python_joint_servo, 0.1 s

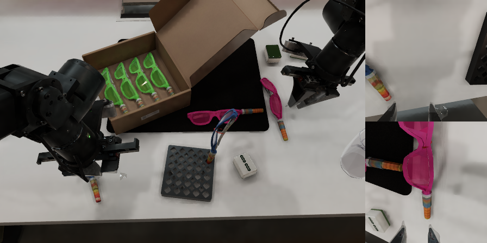R joints 1 139 129 -90 -20 -10, 429 -240 73, -18 34 -92, 12 -93 -36, 21. L joints -25 99 70 -55 10 -24, 283 138 75, -2 -22 -98, 0 -98 22, 27. Camera 72 3 603, 51 -1 -86, -1 -100 0
right.servo_j([0.023, 2.432, 2.248, -1.562, -0.353, -0.171])
right.gripper.move(0.021)
left.servo_j([-0.432, 1.720, 1.220, -0.961, 0.179, -0.427])
left.gripper.move(0.027)

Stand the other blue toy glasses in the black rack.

right.servo_j([0.022, 2.442, 2.255, -1.583, -0.337, -0.174])
left.servo_j([-0.405, 1.783, 1.287, -1.085, 0.150, -0.543])
left.gripper.move(0.028)
